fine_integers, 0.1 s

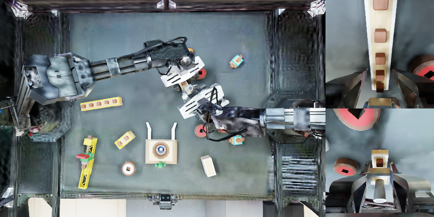R 91 -86 61, 45 26 -86, -51 86 -1, 30. L 124 -66 14, -20 -10 -97, 51 -86 -1, 43. Camera -1 1 700, 4 2 -100, 1 -100 -2
9136,-8579,6126,-6943,25140,1829,3037,12374,-6618,1378,29645,8114,-3373,4291

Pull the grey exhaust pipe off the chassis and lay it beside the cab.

9029,-8225,6816,-6982,25030,2084,0,13004,-6307,3902,29664,8081,-3299,4354
